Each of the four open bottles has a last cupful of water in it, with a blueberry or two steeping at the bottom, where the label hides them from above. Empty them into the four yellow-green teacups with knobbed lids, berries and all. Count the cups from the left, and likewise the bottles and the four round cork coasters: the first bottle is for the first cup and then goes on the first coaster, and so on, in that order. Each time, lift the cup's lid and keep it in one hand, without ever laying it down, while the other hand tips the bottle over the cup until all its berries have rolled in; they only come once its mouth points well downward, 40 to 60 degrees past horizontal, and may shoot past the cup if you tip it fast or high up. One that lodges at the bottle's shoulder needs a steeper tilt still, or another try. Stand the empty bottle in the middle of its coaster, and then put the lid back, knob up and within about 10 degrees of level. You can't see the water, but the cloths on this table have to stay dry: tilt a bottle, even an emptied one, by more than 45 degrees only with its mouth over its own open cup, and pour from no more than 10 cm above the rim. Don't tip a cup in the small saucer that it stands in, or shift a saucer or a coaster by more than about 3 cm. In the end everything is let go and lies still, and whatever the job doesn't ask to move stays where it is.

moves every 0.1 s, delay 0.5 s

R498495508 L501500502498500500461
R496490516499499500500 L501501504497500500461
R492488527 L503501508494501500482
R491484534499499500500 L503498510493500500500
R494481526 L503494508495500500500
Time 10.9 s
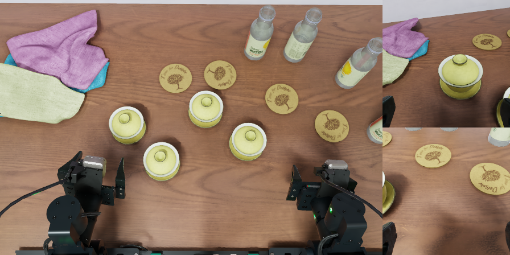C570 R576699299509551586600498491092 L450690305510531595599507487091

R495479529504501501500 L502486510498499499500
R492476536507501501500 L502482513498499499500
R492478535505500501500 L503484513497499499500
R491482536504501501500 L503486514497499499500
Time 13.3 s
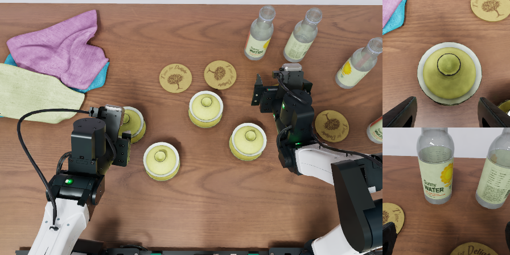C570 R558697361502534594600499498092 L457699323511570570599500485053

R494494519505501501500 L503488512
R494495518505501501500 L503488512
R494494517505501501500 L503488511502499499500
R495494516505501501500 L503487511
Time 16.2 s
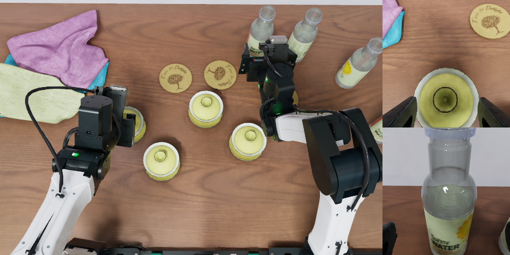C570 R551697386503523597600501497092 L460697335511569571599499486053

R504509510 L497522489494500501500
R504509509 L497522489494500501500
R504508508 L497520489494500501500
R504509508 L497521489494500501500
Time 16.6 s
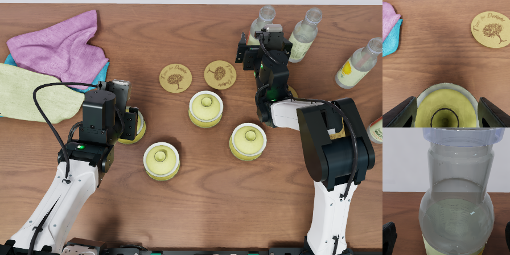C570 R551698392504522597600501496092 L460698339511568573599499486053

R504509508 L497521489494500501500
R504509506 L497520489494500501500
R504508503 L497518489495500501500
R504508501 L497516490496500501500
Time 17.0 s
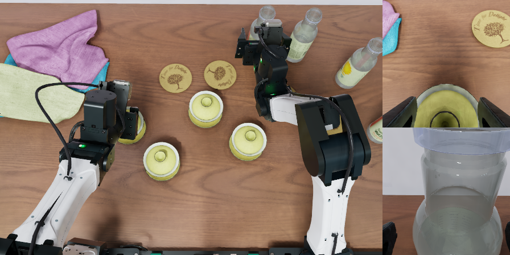C570 R551699396504522597600500496092 L460700338511569572599499486053

R505507501 L497515490496500501500
R505507501 L497515489496500501500
R504508500 L497515490496500501500
R503506500 L497512492497500501500
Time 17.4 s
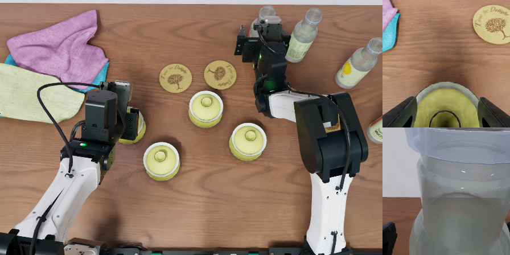C570 R550699398504522597600500496092 L460702338511570570599499486053

R501504500 L498507496
L499503498
hold
hold
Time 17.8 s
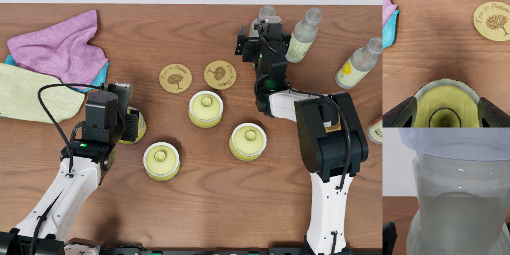C570 R551700398504524597600500496092 L460705336510572568599499486053

hold
R502500500500500500460 L500500500500500500463
R504500500500500500460 L500500500500500500463
R503499500500500500479 L500500500500500500483
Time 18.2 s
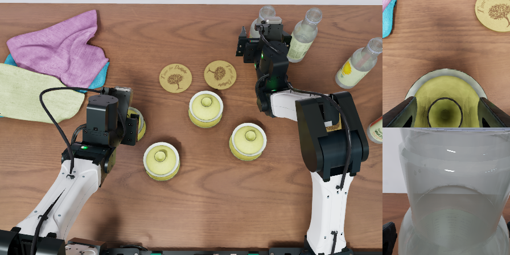C570 R551701398503525597600500497092 L460706335510573568599499486053

R502500499500500500489 L500499500500500500489
R501499499501500500489 L500499500500500500489
R501499499501500500489 L500499500500500500489
R501493499502500501490 L500495500502500500490
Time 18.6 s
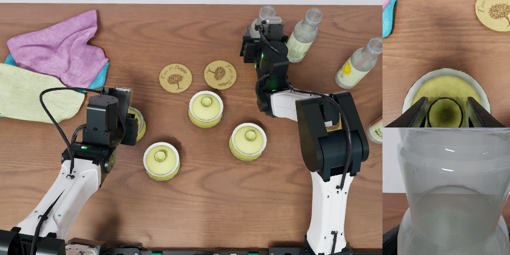C570 R552701398503525597600500497061 L459706335510573568599499486027

R501486500503500501490 L500491501503500500490
R491480494503499501490 L500483501505500499490
R481474489503497502490 L500476502508500499490
R470469482503494503490 L499474502508501499490
R461464476503492503490 L497477502507501499490
R461463476504492504490 L497482501505502499490
R462465475503492505490 L494483501504502499490
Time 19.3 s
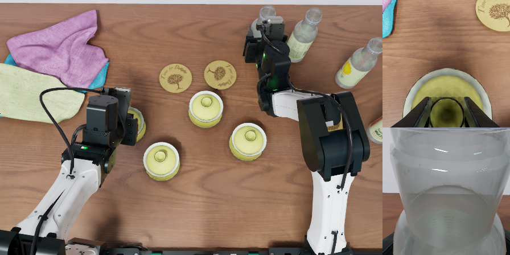C570 R552701398502525597600500498061 L459704336510572569599499486027

R463469473502492505490 L494482501503503499490
R461471471501492506490 L495480502504504498490
R470473478502494505490 L499480504505504498490
R470473477502493506490 L499477506505505498490
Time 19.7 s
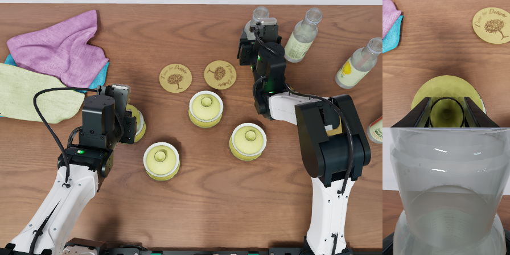C570 R542696393495525597600500505061 L458699336510568573599500487027

R469474474501492507490 L497477506504506498490
R463474469501491507490 L495473507505506498490
R468474474502492507490 L498470510507506498490
R468474473501492508490 L499470509507506498490
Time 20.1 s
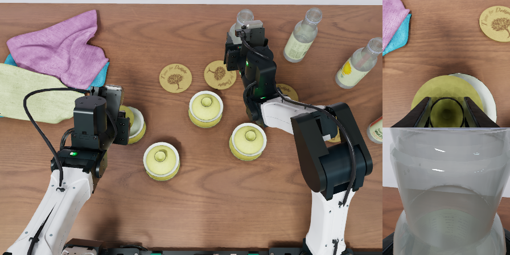C570 R532692387487525596599502512061 L455698335510568572599500486027

R468476471500491508490 L497471509506507498490
R463475467500490509490 L494470508506507498490
R470476472501491508490 L497471509507506498490
R471477471500491509490 L497472509506507499490
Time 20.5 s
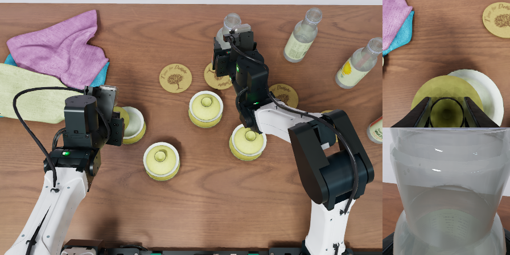C570 R523689381480525595598505520061 L452698334511569571599500484027

R470479469499491509490 L496472508505507499490
R464478465499490510490 L493471509506508499490
R470478470499491509490 L496474509506507499490
R472479470499491510490 L496476508505508499490
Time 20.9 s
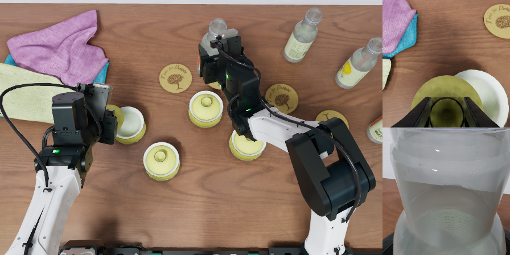C570 R513686374469525592595510529061 L449696335514570570598499482027

R471479468498491511490 L495477507504508499490
R465479463497490513490 L492477508504508499490
R472479468498491511490 L496478508505507499490
R473480468497491512490 L496478508505508499490
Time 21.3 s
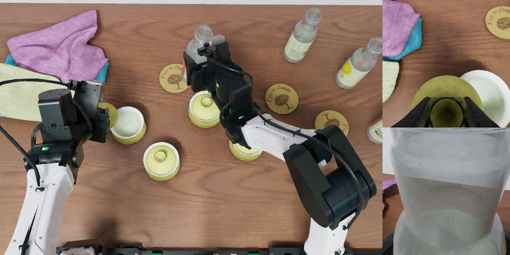C570 R504684367460525588592515537061 L446693335515570570598500479027

R473480467496491513490 L494479507504508498490
R467480462496490514490 L491478508504508499490
R473480468497492512490 L495478508505507499490
R474481468496492512490 L496478508505508499490
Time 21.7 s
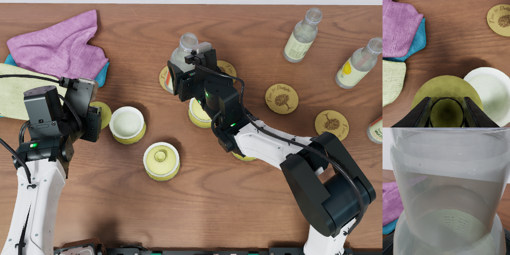C570 R494682359450525583586523545061 L443691335518571568597499475027

R474481467495492513490 L495479507504508499490
R468480462495490515490 L492479508504508499490
R475480468496492513490 L495479508505507499490
R476486469495492512490 L495479508505507499490
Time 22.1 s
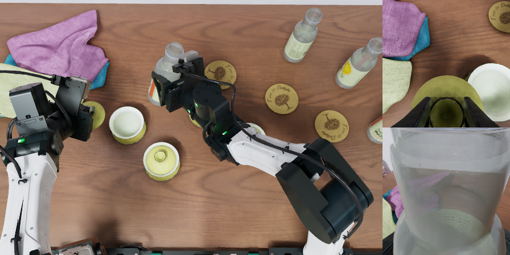C570 R485681351441525577580533551061 L439690335521572566596499471027

R474490468493493511490 L494479507505507499490
R468492463492491511490 L491479507505507499490
R475494471493493509490 L495480507505506499490
R476499474493494508490 L496480507505507499490
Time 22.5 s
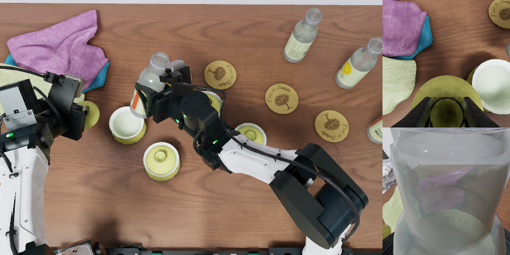C570 R476680343433522571572541555061 L436689335523573564595498468027

R473504474492494507490 L495480507505507499490
R469508471491493507490 L492480507505506499490
R469510472492493506490 L493481507505506500490
R473509477493495506490 L495481507505506499490
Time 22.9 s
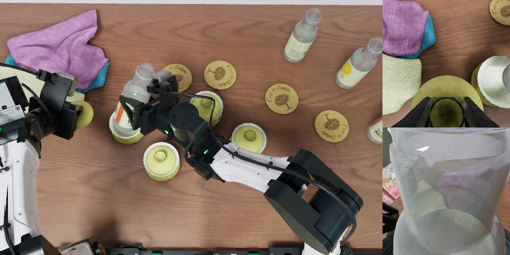C570 R468679334426522564565550558061 L433688335525574562594498465027

R478508481494496506490 L496482507505506499490
R481506483495497506490 L497482507505505499490
R487499488497498505490 L499482507506504499490
R489498490498499504490 L500483507506504499490
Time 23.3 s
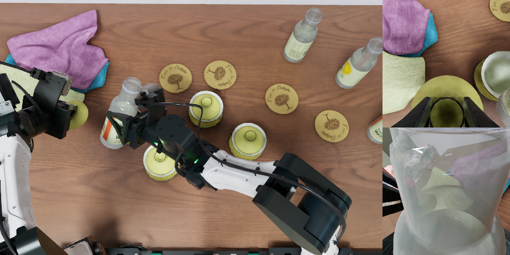C570 R461684327422525557560556557061 L431687335527575560593497462027

R490496491498499504490 L500483507505504498490
R490498490498499504490 L499483507505503498490
R491499490498499504490 L499483508505503498490
R492498491498499504490 L500483507505503498490
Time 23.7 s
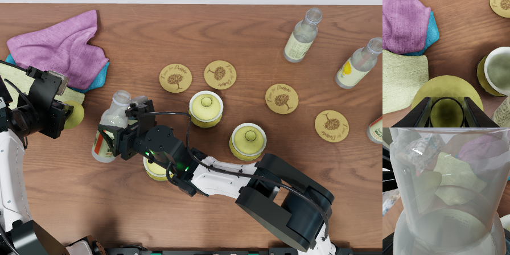C570 R456691322420527553557560556061 L429687335528576559591498460027

R493499491498499503490 L500483507505503498490
R493499491498500503490 L500484507505502498490
R493498491499500503490 L500484507506502498490
R493496493499500503490 L500484507505502498490
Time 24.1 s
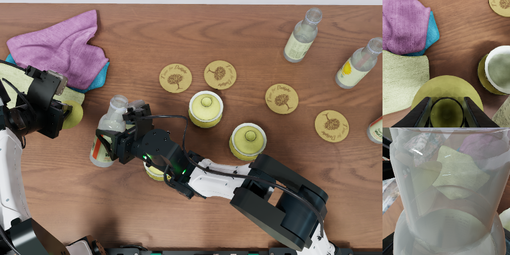C570 R455693320419528551556561556061 L429686335529576558591498459027

R495494495499500503490 L501487505504502498490
R496492497500501504490 L501492503503502499490
R496492497500501504490 L501497501
R496492497500501503490
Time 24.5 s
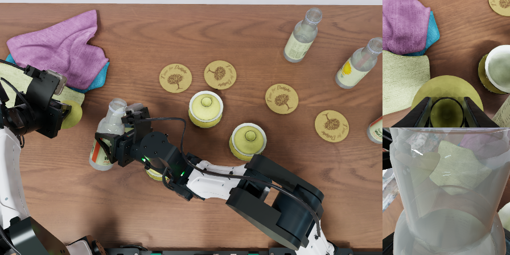C570 R454695319419529550556561555061 L428686335529576559591498458027

R496493496499501503490
R497493497500501503490
R498493499
R499495501
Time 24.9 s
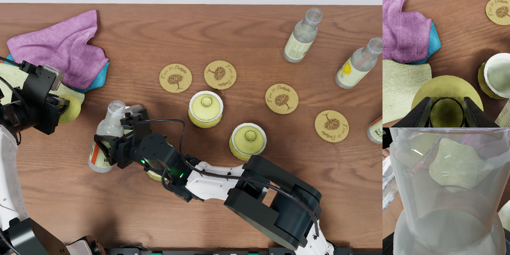C570 R453695319418529550556562555061 L429682337531573561590498456027

R500496501
R500496500
R500497500
R500497499
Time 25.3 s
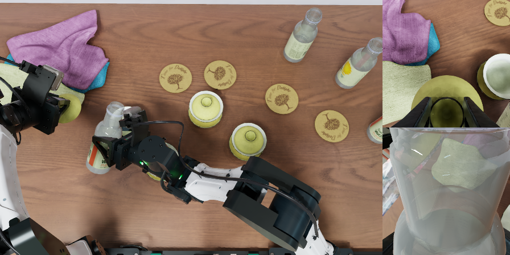C570 R453694318418528550555563555061 L429682337532573561590498456027

R500497499
R500498499
R500498500
R500498500
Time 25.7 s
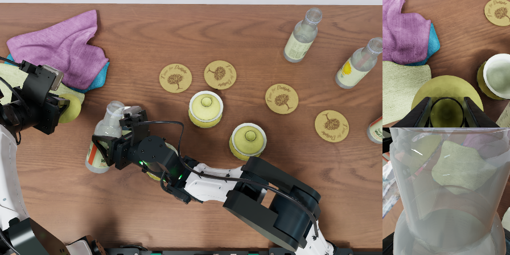C570 R453694318418527551555563554061 L429682337532573561590498456027

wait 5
R495504498496502502490
R490511497493504504490
R485515496487507508490
R485525496481510509490
R491530497476510509490
R496528498474510511490
R499520499474509512490
R499518498474507513490
R499514496473505513490
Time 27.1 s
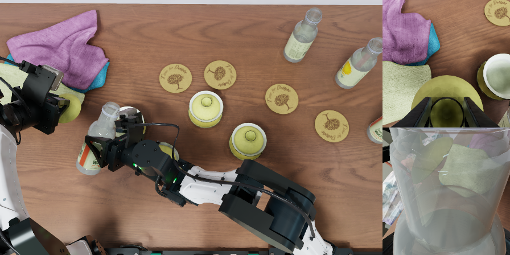C570 R448694316418525552551574545061 L429682337532573561590498456027

R499513496473503513490
R500510495473501513490
R501508493473498513490
R503506492473495512490
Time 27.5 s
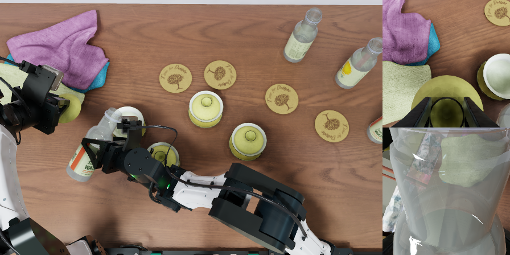C570 R447696315419526552542588522061 L429682337532573561590498456027

R505504491473493511490
R510501492473491510490
R514497493473489509490
R515494492474487508490
